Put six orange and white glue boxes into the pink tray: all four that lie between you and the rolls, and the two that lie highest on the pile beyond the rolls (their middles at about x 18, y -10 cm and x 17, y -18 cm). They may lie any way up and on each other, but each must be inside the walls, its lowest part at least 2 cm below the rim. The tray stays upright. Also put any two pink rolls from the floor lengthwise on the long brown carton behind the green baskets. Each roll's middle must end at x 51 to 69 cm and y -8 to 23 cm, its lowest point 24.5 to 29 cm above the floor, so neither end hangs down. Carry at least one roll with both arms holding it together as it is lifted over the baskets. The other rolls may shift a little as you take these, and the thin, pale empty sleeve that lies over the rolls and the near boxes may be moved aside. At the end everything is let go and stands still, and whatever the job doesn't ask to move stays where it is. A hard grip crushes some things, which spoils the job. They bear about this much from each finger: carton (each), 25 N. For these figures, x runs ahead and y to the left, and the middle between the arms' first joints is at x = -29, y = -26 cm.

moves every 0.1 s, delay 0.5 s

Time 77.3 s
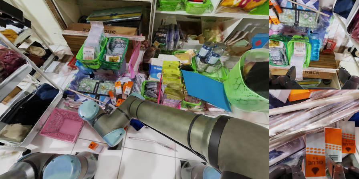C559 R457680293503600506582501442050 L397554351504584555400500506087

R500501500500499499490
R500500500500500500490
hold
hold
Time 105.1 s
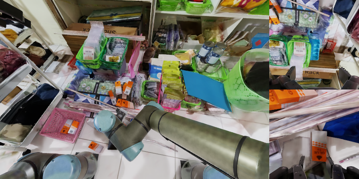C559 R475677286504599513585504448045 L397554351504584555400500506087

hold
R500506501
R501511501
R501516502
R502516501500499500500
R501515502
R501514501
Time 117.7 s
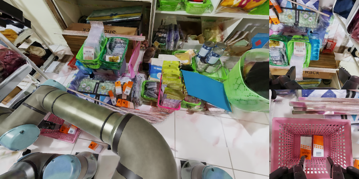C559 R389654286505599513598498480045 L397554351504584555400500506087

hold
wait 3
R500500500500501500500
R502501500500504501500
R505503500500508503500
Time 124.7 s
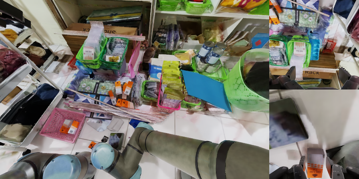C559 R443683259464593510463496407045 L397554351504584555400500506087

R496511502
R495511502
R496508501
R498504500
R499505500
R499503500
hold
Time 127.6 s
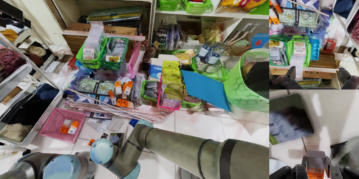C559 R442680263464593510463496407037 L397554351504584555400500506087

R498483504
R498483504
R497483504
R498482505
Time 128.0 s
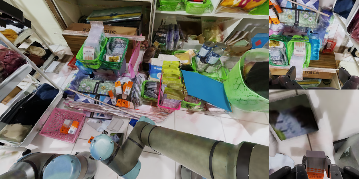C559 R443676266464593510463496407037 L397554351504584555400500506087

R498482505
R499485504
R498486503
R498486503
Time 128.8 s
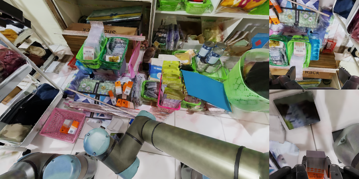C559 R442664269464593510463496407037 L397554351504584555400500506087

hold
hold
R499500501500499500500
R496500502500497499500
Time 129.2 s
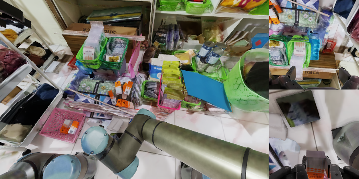C559 R442661269464593510463496407037 L397554351504584555400500506087

R491499505501494498500
R487499507501490497500
R483499510501486496500
R479500511501483495500
R476500514501481494500
R474500514501479494500
R472499515500476495500
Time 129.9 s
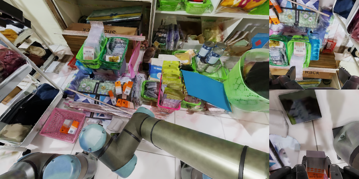C559 R440661271465593509467497406037 L397554351504584555400500506087

R471499516500474495500
R470499517500473495500
R471500517500472495500
R471500517499471496500
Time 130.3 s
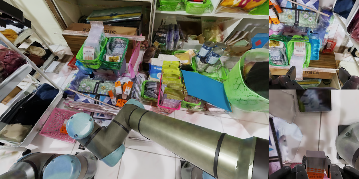C559 R432660275470595503488500401037 L397554351504584555400500506087

R472500516498470497500
R473500515497470498500
R474501515497470499500
R476502514496471499500
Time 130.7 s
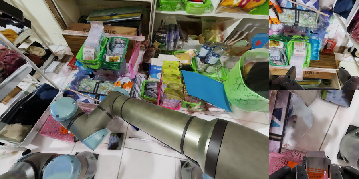C559 R423660280475597496516500401037 L397554351504584555400500506087

R478502513496471500500
R481502511495472501500
R483502510495474502500
R484502508495476502500
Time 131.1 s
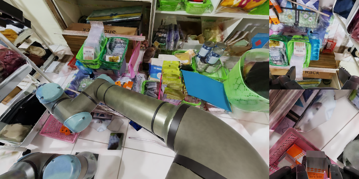C559 R411659286483597485556496417037 L397554351504584555400500506087

R486502507496478502500
R489502506496480503500
R491502505496482503500
R493502504496485502500
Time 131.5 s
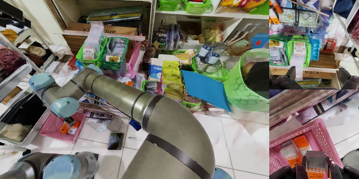C559 R403659291490596475582493443037 L397554351504584555400500506087

R494502503496488502500
R496502502497492501500
R498502501498495501500
R499502500
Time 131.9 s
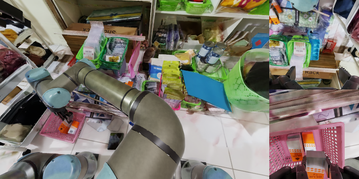C559 R399659293495594468594494467037 L397554351504584555400500506087

R500502500
R500502500
R500502500
hold
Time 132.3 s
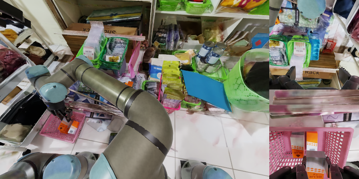C559 R397659294498593463598495481037 L397554351504584555400500506087

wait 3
R500506500
R500512500
R500517500
R500517500
R500517500
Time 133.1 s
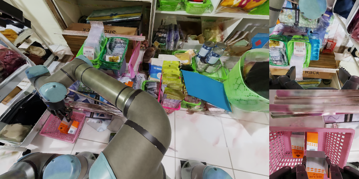C559 R396660294498593463598495483037 L397554351504584555400500506087

R500517500
R500517500500501500500
R500511499
R500511499
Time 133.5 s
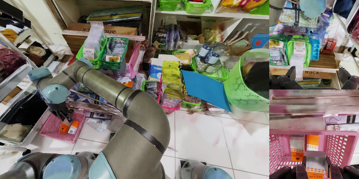C559 R396664294498593463598495483037 L397554351504584555400500506087

R500512500
R500517500
R500514500
R501510500
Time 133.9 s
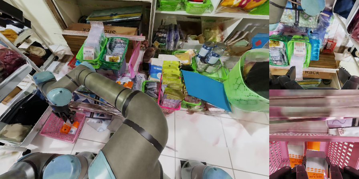C559 R396669294498593463598495483037 L397554351504584555400500506087

R500507500
R500505500500500500510
R500503500500500500510
R500500500500500500510
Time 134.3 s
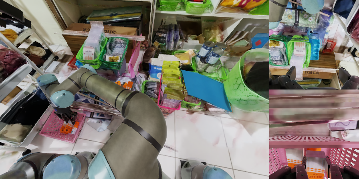C559 R396674294498593463598495482037 L397554351504584555400500506087

hold
hold
hold
hold
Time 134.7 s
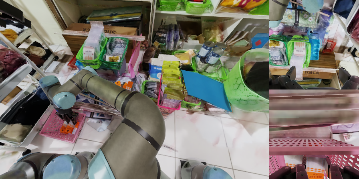C559 R396677294498593463598495482042 L397554351504584555400500506087

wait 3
R501494500
R501488500
R501483500
R500481500
R500481500
R500484500
R500485500
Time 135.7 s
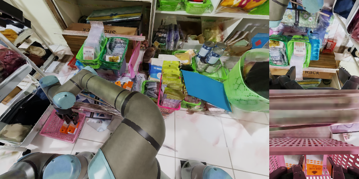C559 R397676294498593463598495482047 L397554351504584555400500506087

R501485500
R502483500
R503482500
R503482500
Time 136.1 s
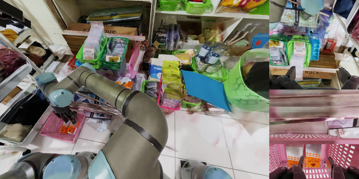C559 R397671294498593462598494482047 L397554351504584555400500506087

R502481500
R502481500
R502485500
R502491501
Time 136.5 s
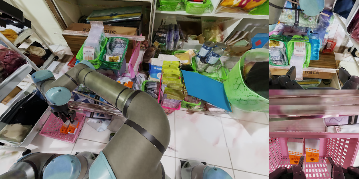C559 R397666294498593462598494482047 L397554351504584555400500506087

R501496501
R500498501
R500498500
R500498500
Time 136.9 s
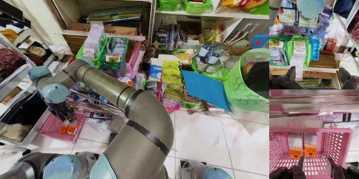C559 R398660294498593462598494482047 L397554351504584555400500506087

hold
hold
hold
hold
R500500501
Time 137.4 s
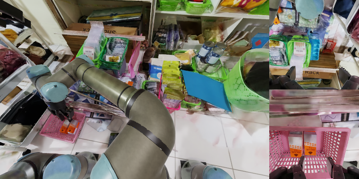C559 R398659294498593463598495482047 L397554351504584555400500506087

R502500502501502499500
R504500505501505498500
R507500509502509496500
R509500512502512495500
R511500514502515494500
R513500516502517494500
R515499518503519493500
R517499520504521492500
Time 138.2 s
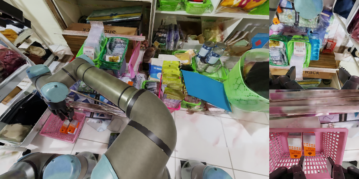C559 R399658295498593464597493478047 L397554351504584555400500506087

R519499522504524492500
R521500523504526491500
R523500524504527491500
R524499525505529491500
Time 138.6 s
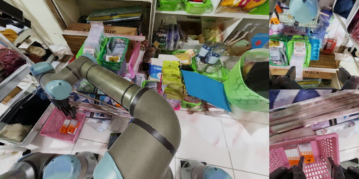C559 R403658300498594467591487460047 L397554351504584555400500506087

R525499526505530491500
R527498526506532491500
R528499526506532491500
R529498526506533492500
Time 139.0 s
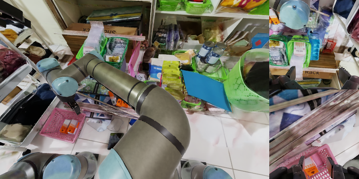C559 R410658308499596472573481434047 L397554351504584555400500506087

R529498526506534492500
R531498525506535493500
R532498524507535493500
R532498524507534493500
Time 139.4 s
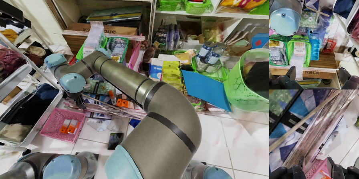C559 R418658316501597477546480413047 L397554351504584555400500506087

R531498523507534494500
R531498522507534494500
R532497520507534495500
R531497519507532495500
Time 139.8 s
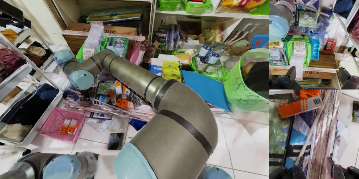C559 R430657326503599486498486401047 L397554351504584555400500506087

R531497518507531497500
R529498517507530497500
R528497516507529497500
R526498514507527497500
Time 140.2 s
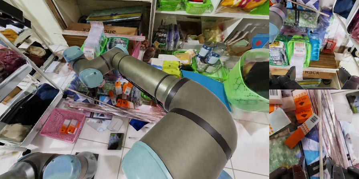C559 R442656335506600493456496410047 L397554351504584555400500506087

R525497512507524498500
R523498511506522499500
R520498510505520499500
R517498508505518499500
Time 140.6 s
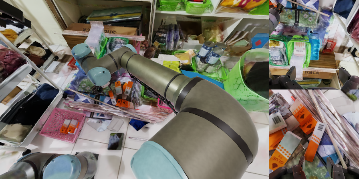C559 R452655341509600499425506434047 L397554351504584555400500506087

R515498506504515499500
R512499505503512499500
R509500504502509499500
R505500502502505500500
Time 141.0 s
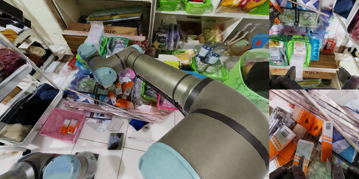C559 R460654345512599503410512457047 L397554351504584555400500506087

R503500501
hold
hold
hold
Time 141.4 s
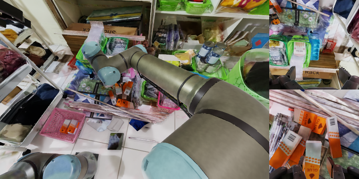C559 R466654348514599506404515478047 L397554351504584555400500506087

hold
R500506501
R501511501
R501516502
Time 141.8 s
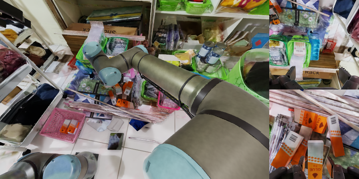C559 R467654348514599507403515481047 L397554351504584555400500506087

R502517501
R501512501
R501510500
R501509501
R501511501
R502509500
R501507500
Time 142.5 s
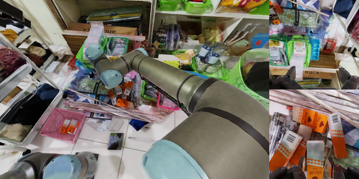C559 R468658349514599507403515481047 L397554351504584555400500506087

R501506500
R500504500
R500503500
R500502500499499500489
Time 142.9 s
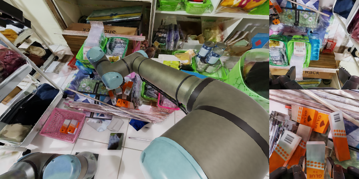C559 R468661349514599507403515481047 L397554351504584555400500506087

R500502500499499500489
R500501500500500500489
hold
hold
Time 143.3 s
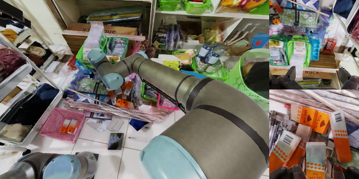C559 R468662349514599507403515481047 L397554351504584555400500506087

hold
hold
hold
hold
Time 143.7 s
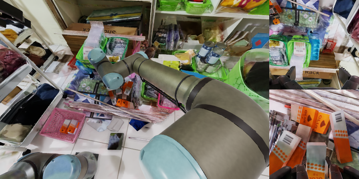C559 R468663349514599507403515481036 L397554351504584555400500506087

hold
R500497500
R499494499
R499488499
R497483500
R497481501
R498487501
R499488500
R499487500
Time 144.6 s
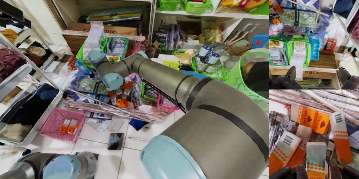C559 R468663349514599507403515481036 L397554351504584555400500506087

R498488500
R499493501
R499498501
R500498501
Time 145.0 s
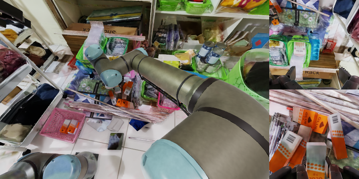C559 R468657349514599507403515481036 L397554351504584555400500506087

R500498501
R500498501
R500498501
hold
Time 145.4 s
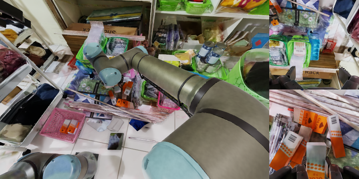C559 R467655348514599507403515481036 L397554351504584555400500506087

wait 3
R495500499
R482499495500502500500
R462499489501504501500
R442500481502506502500
R426501472503508504500
R414501462502510504500
R407501452502511505500
R404502442502511505500
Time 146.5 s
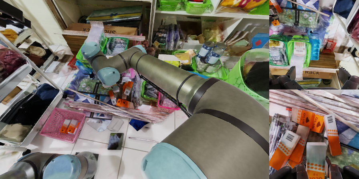C559 R464654348514599507403515483036 L397554351504584555400500506087

R407504434502511505500
R412505428501511505500
R421505426500510505500
R432506428500509504500
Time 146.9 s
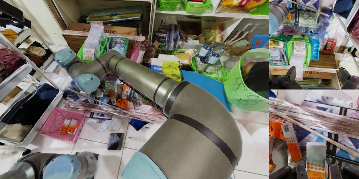C559 R437653337510599509401510494036 L397554351504584555400500506087

R445506436499507503500
R460506449499506502500
R476504467499504502500
R490504484
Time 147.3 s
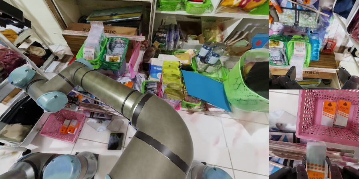C559 R404653314504599511400504508036 L397554351504584555400500506087

R497503495
R499503498
R500503498
R500503498
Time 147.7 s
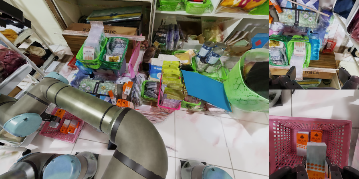C559 R385654292501600510402499517036 L397554351504584555400500506087

R500503498
R500502499
hold
hold
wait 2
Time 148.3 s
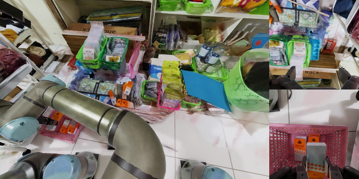C559 R383654290501600510402499519036 L397554351504584555400500506087

R500507500
R500512500
R500517500
R499516500
R499517500
R500516500
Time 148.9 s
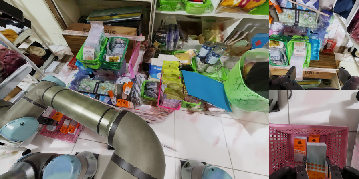C559 R383655290501600510402499519036 L397554351504584555400500506087

R500517500
R500511500
R500511500
R500512500
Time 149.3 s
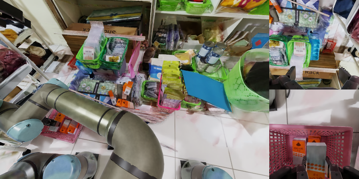C559 R383661290501600510402499519036 L397554351504584555400500506087

R500516500
R500517500
R500517500
R500512500500501499500
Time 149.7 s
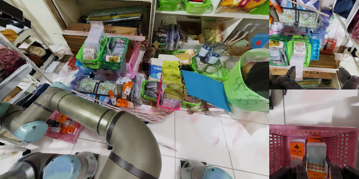C559 R383666290501600510402499519036 L397554351504584555400500506087

R500508500
R500506500
R500504501501500500510
R500502501500500500510
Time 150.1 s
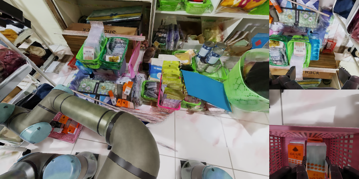C559 R383671290501600510402499519036 L397554351504584555400500506087

R500500500500500500510
hold
hold
hold
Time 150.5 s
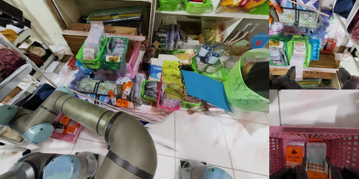C559 R383675290502600509402500519036 L397554351504584555400500506087

hold
hold
hold
hold
